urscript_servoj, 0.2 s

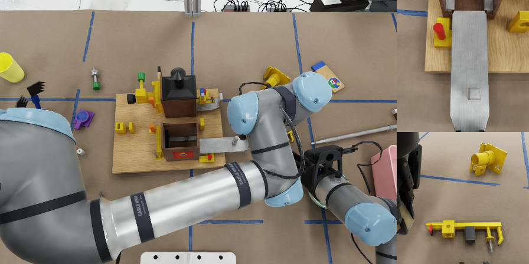R joints 13 -94 110 -44 59 67, 380 -300 55, 64 18 -74, 22 -97 -4, 25. L joints -23 -177 -36 -91 -103 -165, 426 -188 61, -1 17 -98, 100 7 0, 23. Camera 187 -18 796, 35 -1 -94, 0 -100 1
servoj([0.2202, -1.6439, 1.9120, -0.7738, 1.0314, 1.1621]) # right
rq_move(183) # right
servoj([-0.3971, -3.0906, -0.6336, -1.5869, -1.7963, -2.8866]) # left
rq_move(188) # left

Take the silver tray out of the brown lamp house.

rq_move(182) # right
servoj([-0.3921, -3.1641, -0.5064, -1.6413, -1.7910, -2.8909]) # left
rq_move(255) # left
